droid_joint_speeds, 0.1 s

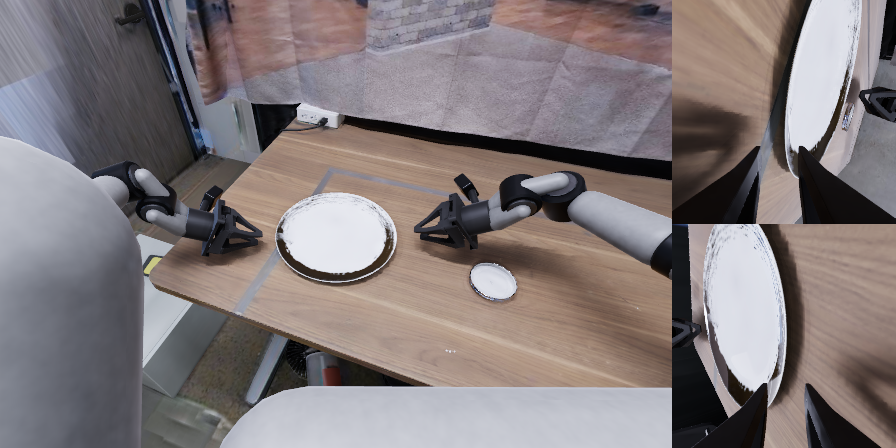R joints -29 46 -36 -87 109 52 1, 520 -112 52, 24 77 -60, -2 -61 -79, 23. L joints -39 40 -33 -53 74 70 -46, 518 230 36, 18 -84 -52, 12 -50 86, 22. Torso joints 694. Base. Camera 64 60 544, 70 0 -72, 0 -100 0

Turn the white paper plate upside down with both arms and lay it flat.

[-0.03, -0.13, 0.00, 0.21, 0.06, 0.13, -0.02, 0.73, -0.08, -0.02, -0.19, 0.11, 0.04, -0.05, -0.07, 0.73, 0.000, 0.000, 0.000, 0.00]
